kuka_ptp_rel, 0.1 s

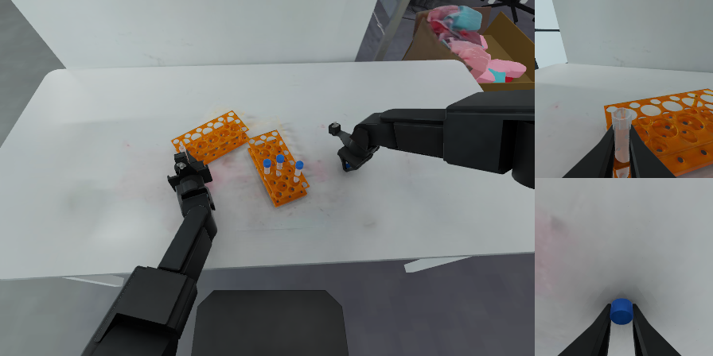R joints -61 26 109 -50 -82 7 49, 606 -230 16, 0 1 -100, 63 -78 0, 20. L joints 6 -2 -12 66 13 31 19, 600 245 82, 93 36 -3, 36 -93 -2, 13. Torso joints 20. Base. Camera 221 24 623, 49 -1 -87, 0 -100 1

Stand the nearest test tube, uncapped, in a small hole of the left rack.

R: PTP_REL {A1 0.06, A2 -0.05, A3 0.00, A4 0.15, A5 0.02, A6 0.03, A7 -0.03}
R: GRIP(0.0)
L: PTP_REL {A1 0.24, A2 0.00, A3 -0.11, A4 -0.11, A5 1.38, A6 0.18, A7 0.52}
L: GRIP(0.0)
